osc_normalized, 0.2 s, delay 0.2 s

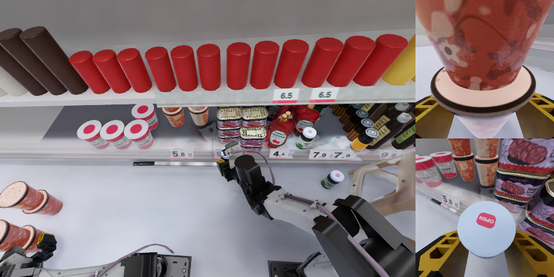R 359 3 78, 79 42 -44, 47 -88 -1, 44. L 55 763 -55, 78 62 -8, 63 -78 7, 81. Camera 26 9 700, 56 10 -82, 5 -100 -8

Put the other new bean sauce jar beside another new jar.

[0.030, -0.371, 0.044, 0.004, -0.017, -0.133, 0.19, 0.002, 0.005, 0.012, 0.012, -0.004, 0.001, -0.60]
